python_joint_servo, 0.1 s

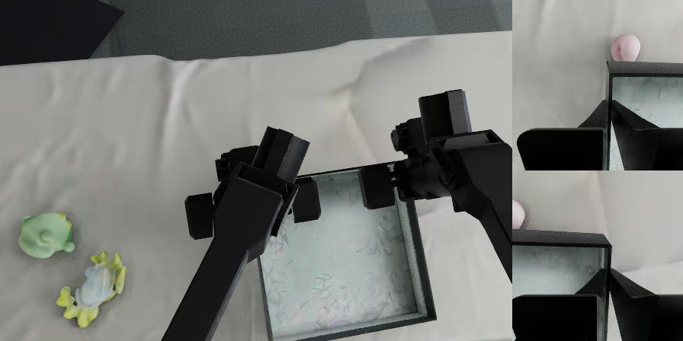R joints 3 119 102 -55 0 -2, 474 -226 161, 32 2 -95, 8 -100 1, 2. L joints -30 129 119 -62 -11 -31, 459 26 160, 35 2 -94, 6 -100 0, 2. Camera 204 46 944, 37 -4 -93, -11 -99 0
right.servo_j([0.052, 2.071, 1.786, -0.962, -0.002, -0.029])
right.gripper.move(0.002)
left.servo_j([-0.519, 2.259, 2.072, -1.083, -0.193, -0.546])
left.gripper.move(0.002)

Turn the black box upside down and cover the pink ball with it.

right.servo_j([0.062, 2.053, 1.785, -0.924, 0.006, -0.011])
right.gripper.move(0.000)
left.servo_j([-0.508, 2.235, 2.057, -1.038, -0.213, -0.518])
left.gripper.move(0.000)
